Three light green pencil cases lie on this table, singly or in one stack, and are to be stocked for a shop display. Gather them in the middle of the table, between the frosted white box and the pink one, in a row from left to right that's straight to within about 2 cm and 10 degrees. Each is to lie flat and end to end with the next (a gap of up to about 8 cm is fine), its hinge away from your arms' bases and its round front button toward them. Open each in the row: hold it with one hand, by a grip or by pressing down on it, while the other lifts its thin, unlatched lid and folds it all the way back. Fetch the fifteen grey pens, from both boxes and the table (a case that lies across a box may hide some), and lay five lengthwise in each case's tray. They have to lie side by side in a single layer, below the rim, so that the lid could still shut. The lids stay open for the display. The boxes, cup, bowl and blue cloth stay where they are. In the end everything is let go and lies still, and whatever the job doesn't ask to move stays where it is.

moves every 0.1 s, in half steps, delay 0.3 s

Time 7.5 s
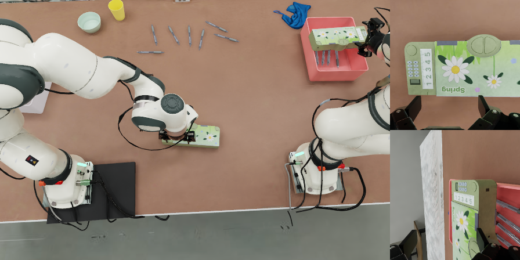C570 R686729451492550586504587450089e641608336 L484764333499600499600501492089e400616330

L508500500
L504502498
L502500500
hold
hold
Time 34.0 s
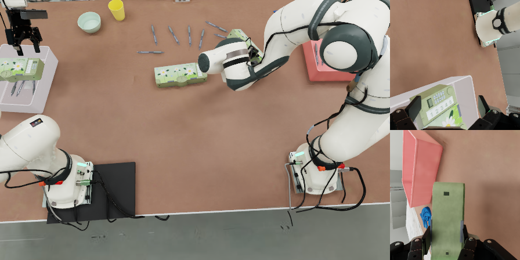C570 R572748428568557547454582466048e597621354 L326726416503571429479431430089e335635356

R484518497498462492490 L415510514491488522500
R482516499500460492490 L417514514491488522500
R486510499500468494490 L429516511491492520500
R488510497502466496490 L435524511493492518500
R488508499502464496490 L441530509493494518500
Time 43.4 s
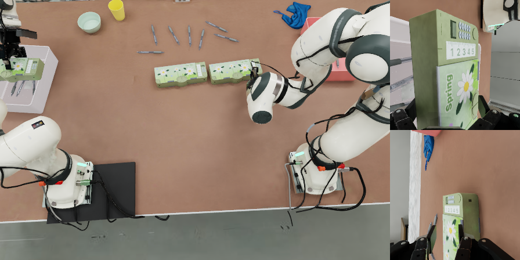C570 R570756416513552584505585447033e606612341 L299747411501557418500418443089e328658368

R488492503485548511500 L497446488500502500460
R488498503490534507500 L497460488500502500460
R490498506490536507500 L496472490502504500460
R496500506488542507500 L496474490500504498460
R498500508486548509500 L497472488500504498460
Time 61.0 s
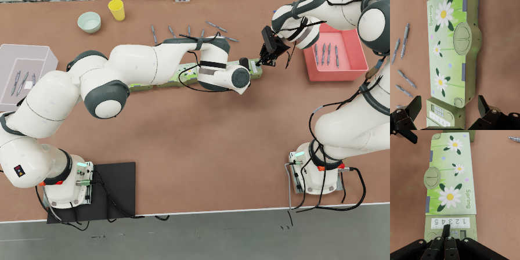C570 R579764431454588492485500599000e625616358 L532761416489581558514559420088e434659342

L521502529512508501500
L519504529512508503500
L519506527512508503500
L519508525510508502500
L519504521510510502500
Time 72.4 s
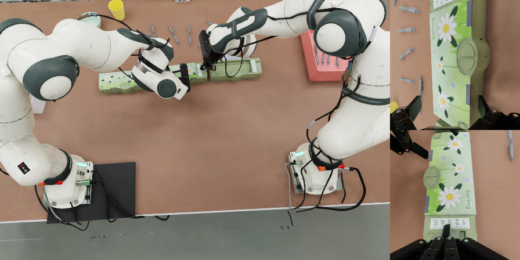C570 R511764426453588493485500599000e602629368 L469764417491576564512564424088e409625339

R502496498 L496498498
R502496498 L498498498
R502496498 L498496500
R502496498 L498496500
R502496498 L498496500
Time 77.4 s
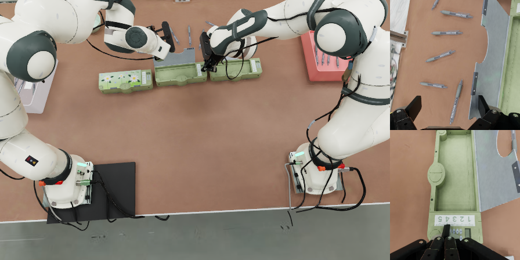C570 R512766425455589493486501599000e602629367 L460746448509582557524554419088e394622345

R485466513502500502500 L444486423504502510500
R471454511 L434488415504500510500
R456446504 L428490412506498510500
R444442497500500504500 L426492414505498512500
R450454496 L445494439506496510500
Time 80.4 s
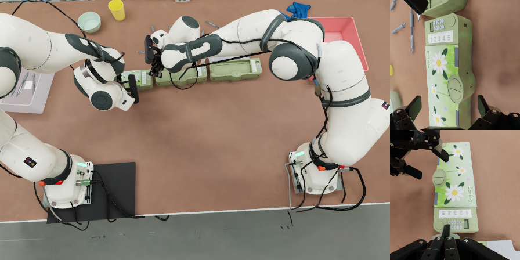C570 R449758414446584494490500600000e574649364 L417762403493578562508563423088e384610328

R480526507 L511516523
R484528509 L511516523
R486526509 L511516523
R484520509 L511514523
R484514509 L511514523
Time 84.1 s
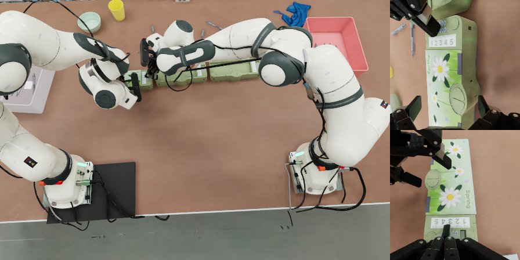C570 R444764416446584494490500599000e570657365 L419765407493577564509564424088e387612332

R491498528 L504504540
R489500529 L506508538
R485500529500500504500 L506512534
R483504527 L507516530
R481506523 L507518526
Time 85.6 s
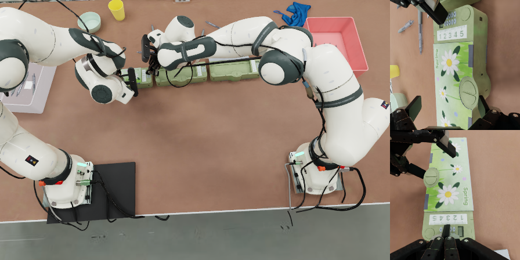C570 R445765420446584493491502600000e570659366 L413763414493576565506565425088e385612333

R490494507 L478498497
R494500504 L478498497
L478500499
L480500499
L484500497
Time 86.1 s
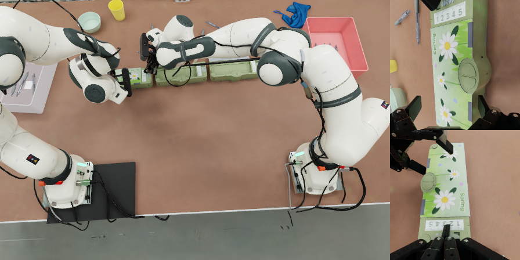C570 R443763422444583494491501600000e570661367 L407764414492576565506565424088e383612333

R502500500 L488502499
L492502502
L496502502
hold
hold
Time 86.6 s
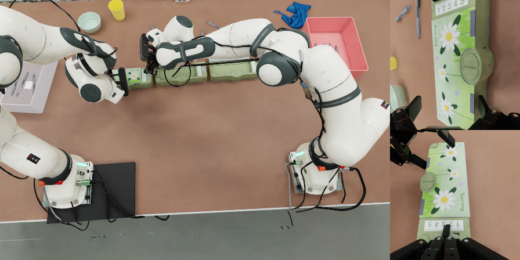C570 R443764422444583494490501600000e570661367 L405763414492576565506565424088e382612333

hold
hold
R502502496
R502502496
R502502496 L504500504
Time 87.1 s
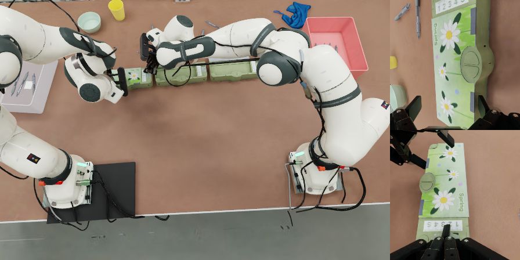C570 R443764422444582494490501600000e570661367 L404763414492576564507565424088e381612333

R502500496 L506500504
L506500504
L506500502
L504502502
hold
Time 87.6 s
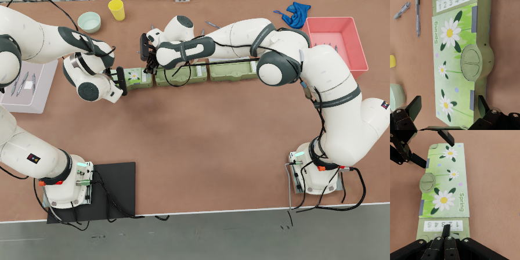C570 R443764422443582494491501600000e570662367 L403763414493577563508564423088e381612333

hold
hold
hold
hold
hold
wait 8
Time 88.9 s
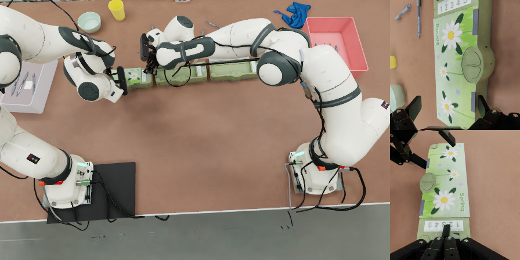C570 R443764422443582494491501600000e570661367 L404763414493577564508564424088e381612333

hold
hold
hold
hold
hold
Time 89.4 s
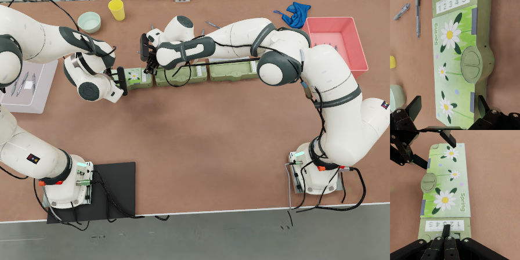C570 R443764421444582494491501600000e570661367 L404764414493577563508564423088e381612333

R502506494502502498500 L500498502
R503512484 L500496504500502500500
R503516484502502496500 L500492506
R505520486 L500490508
R508524492500502494500 L498492506
R512528497498502494500 L498492504
R516540495498502492500 L498492504
R520550493496502492500 L498492504
R520550493496502492500 L498488506
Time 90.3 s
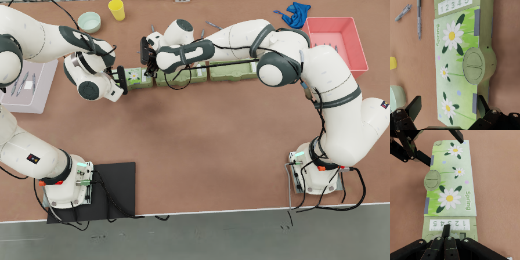C570 R443766419444583495490500600000e569661366 L404763415493577564508564424088e381612334

R520550493496502492500 L498486508
R520550493496502492500 L498482510
R520550493496502492500 L497480512
R520550493496500492500 L495476512
R520550493496500492500 L495474512
R520550493496500492500 L495470512
R520550493496500492500 L495464512
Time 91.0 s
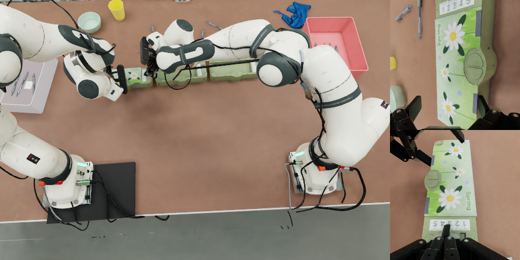C570 R443766419444583495490500600000e569661366 L404763416494577563508563423088e381612334

R520550493496500492500 L495456516
R520550491496500492500 L493450520
R520550491496500492500 L493440530
R520550491496500492500 L490432538
R518550491496500492500 L491424554500498504500
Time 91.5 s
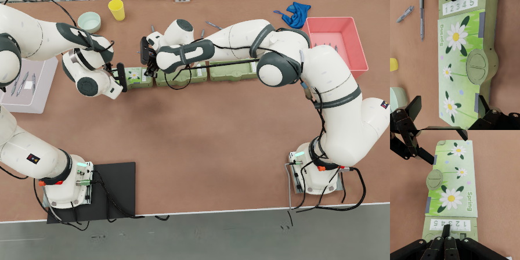C570 R443766419444583495490500600000e569661366 L405761418494578563507563423088e380611333

R518550491496500492500 L491420564496498508500
R518550491496500492500 L490432574489500513500
R518550491496500492500 L488446580485500517500
R518550491496500492500 L491466558487500513500
R518550491496500492500 L493490560485500515500
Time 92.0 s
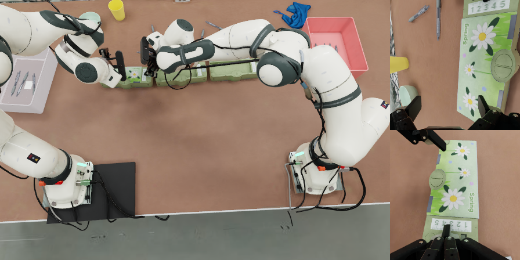C570 R443766419444583495490500600000e570661366 L404750428491578562505562422088e378610330

R518550491496500492500 L495512564483500517500
R518550491496500492500 L495522552485500515500
R518550491496500492500 L491538562487498515500
R518550491496500492500 L491552568487498517500
R510530494498502494500 L480530547489498513500
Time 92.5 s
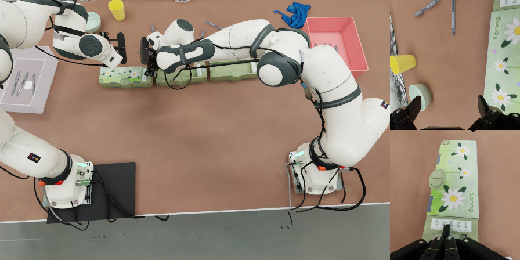C570 R443766419444583495490500600000e570661366 L403744440484581556500557418088e378611333

R504510498498502496500 L473504523492498510500
R502490498 L468484498494498506500
R500476500498502498500 L467472484496498504500
R500468500 L471470479
R506464498 L477474473
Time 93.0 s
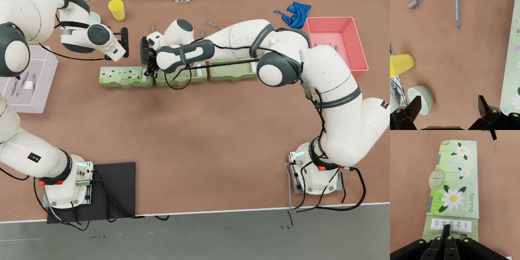C570 R443766419444583495490500600000e570660366 L401749449479582553497553415088e381615340

R512468497 L482482467494498504500
R518474497496502496500 L484488465494498504500
R520478497496504496500 L484490467494498504500
R520482497496504496500 L484492467494498504500
R520484497496504496500 L481492469494498504500
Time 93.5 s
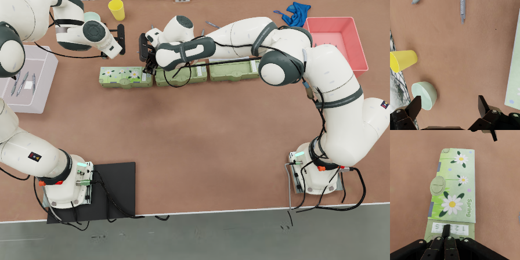C570 R443759420443582496490498599000e570657365 L398745450479582553497554416088e379614339

R518484497496504496500 L481490469494498504500
R516484497494504496500 L481490469494496502500
R512490497494504498500 L483490469494496502500
R508494496494504498500 L485492471496498502500
R506498496494502498500 L487494471496498504500
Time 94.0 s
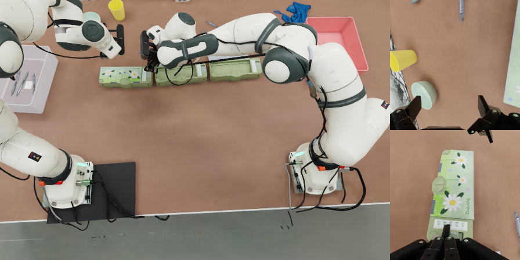C570 R445756420444583496490498599000e572654365 L397745449479582553496554416088e379613338

R504500496 L487494471496498504500
R502498496 L487494471496498504500
R502498496 L489494475
R500498496 L493492482
R500496498 L494494490
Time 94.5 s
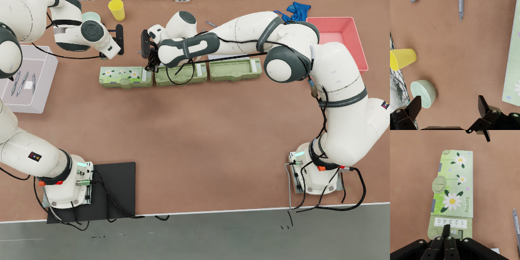C570 R446756420444583496490498600000e573652365 L397744448478582553497553415088e378613337

L498498496
hold
L502504504
L502504506
L502504506
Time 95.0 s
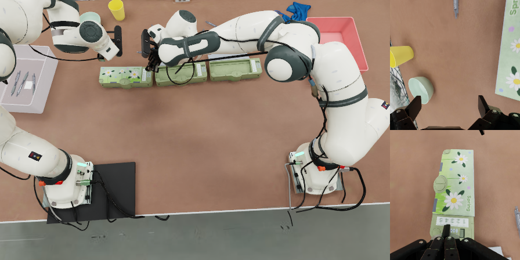C570 R446755419445583494491501600000e573652365 L395743445477583551497552415088e377612334

L502504506
L502504506
L502504506
L502504506
L502504506
L502504506
L502504506
L502502506
L502502506
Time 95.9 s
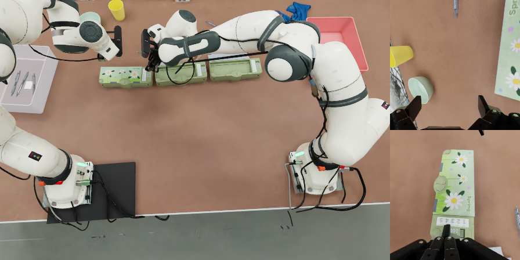C570 R446755419445583494491501600000e573652365 L395743445477583551497552415088e377612334

L502500506
hold
hold
hold
hold
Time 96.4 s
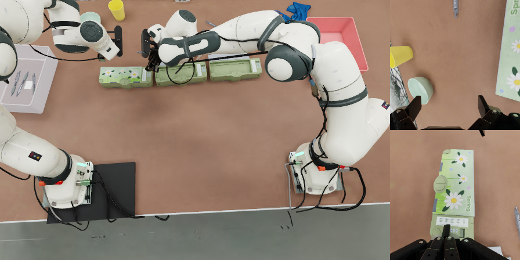C570 R446755420445583494491501600000e573652365 L395744445477583551497552415088e377612335

hold
R485510475500510498500 L507494480500500496500
R472518449502518498500 L512488463502500494500
R469522440502520498500 L512486457504500494500
R477528433506514496500 L517496431507502488500
R491528435506508496500 L520504409513502485500
R503526442506504496500 L523512391515502483500
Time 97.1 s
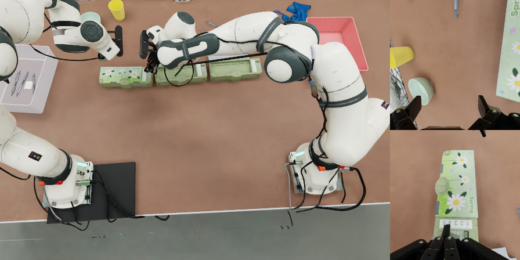C570 R443756415445583496497503600000e572652363 L396744445478583551497552415088e377612334

R512518467506502496500 L517506409511500487500
R517524483504502496500 L518510411511502487500
R518530497504502496500 L520514413513502485500
R516540501506504498500 L523522403515502481500
R512536503506504498500 L520518415511502485500
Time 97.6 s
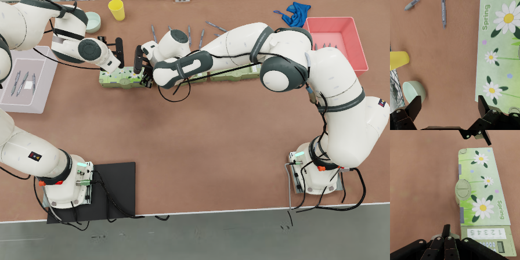C570 R440761403446584497499502600000e568652358 L399748434483581556500557418088e376610331

R507538512506502500500 L518524427509502486500
R503538520 L511526442508502490500
R500528532 L506532450510500491500
R498520542 L506538450508500492500
R496512548506500502500 L506542464506500494500
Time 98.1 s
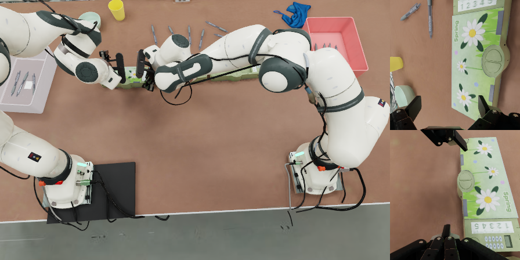C570 R442767402447585498500503600000e567654359 L403754420492579560504561421088e377610330

R494508548506500504500 L505540478506502496500
R492508538 L502534494
R493508528 L502528502
R491508518504496502500 L504518506
R491508512504494502500 L506512508
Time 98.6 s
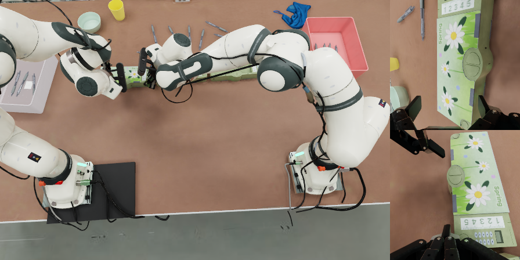C570 R443768408447584500502502600000e567656360 L404761416493577563506563423088e380611332

R492494498504494500500 L506506506
R493480484504494500500 L506502504
R493456484 L506500500
R497434486 L504500500
R505436520502490500500 L504500498
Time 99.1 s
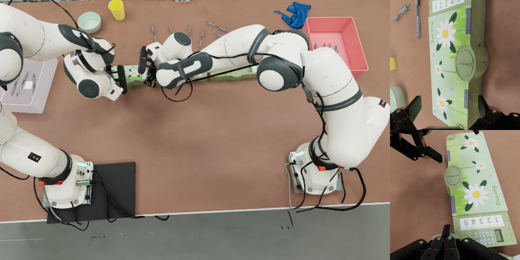C570 R443768409446584500502502600000e568656361 L404764417493577563505564423088e381613335

R514450549502486500500 L504500498
R519468567502484500500 L504500498
R515484559502486502500
R508498550502490504500
R496510540502492504500
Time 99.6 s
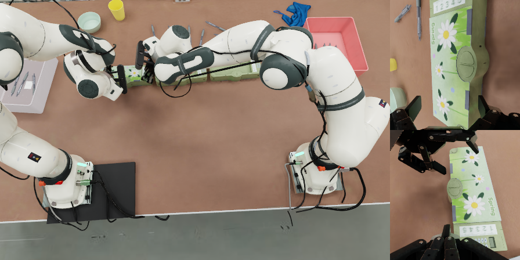C570 R442759412446584498498501600000e569654361 L404764417494577564506564423088e381613335

R488516533502492504500
R484518531502494506500
R483516523504494506500
R485518515504494504500
R486520509504494504500
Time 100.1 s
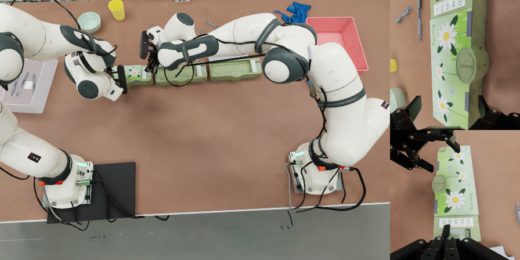C570 R445758420446584496496502600000e572655365 L405764417495576564506564424088e381613335

R486522507502494504500
R488524507502494504500
R488524507504494504500
R490520507504494504500
R488514507504494504500
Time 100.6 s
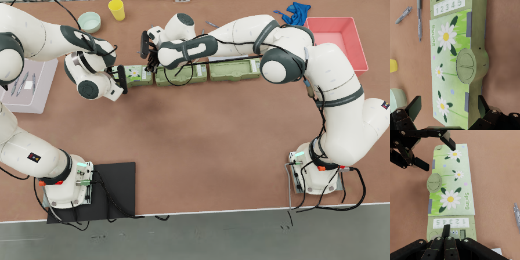C570 R444761422445583496496502600000e571658367 L405764417495576564506564424088e381613335

R488508507504496504500
R488504507504496504500
R488504505504496504500
R490504506504496504500
R490506504504496504500
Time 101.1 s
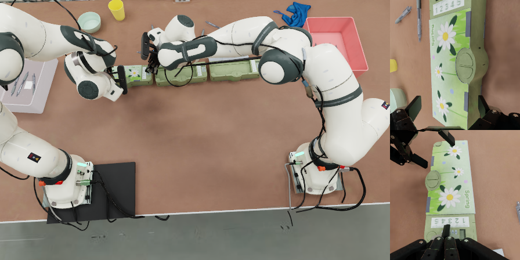C570 R444763423445583496495502600000e571660367 L404764417495577564506564424088e381613335

R492506504
R496504504
hold
hold
R500496498
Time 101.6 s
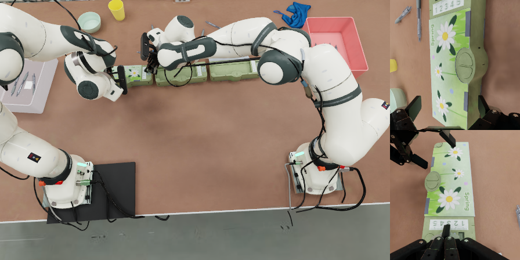C570 R443764423444583496493500600000e571661368 L404764417495577564506564424088e381613335

R500496498
R500496496
R502498498
hold
hold
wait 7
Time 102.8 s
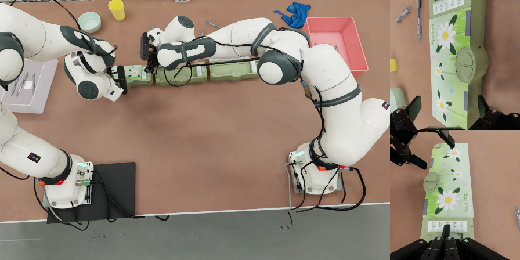C570 R443764423443582496493500600000e571662368 L404764417495577564506564424088e381613335

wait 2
R502502496500502498500 L499496512500502500500
R502506494500506496500 L499494526500506500500
R504512494500506496500 L499490528
R506520494500506496500 L501490528
R510528493498504494500 L503492520
R514536493498504494500 L505494514
R516542493498504492500 L504496510496502498500
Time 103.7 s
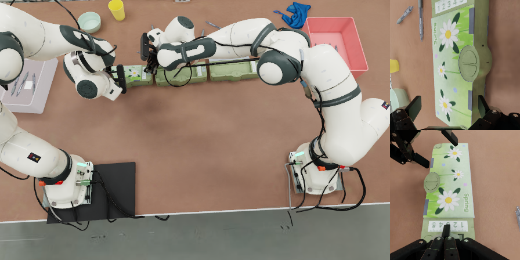C570 R443764423443582496493500600000e570662368 L404763418495576565504565424088e381613335

R518550491498504492500 L504498508494502498500
R518550491498504492500 L502496510
R518550491498504492500 L501494514
R518550491498504492500 L501492516
R518550491498504492500 L501490516
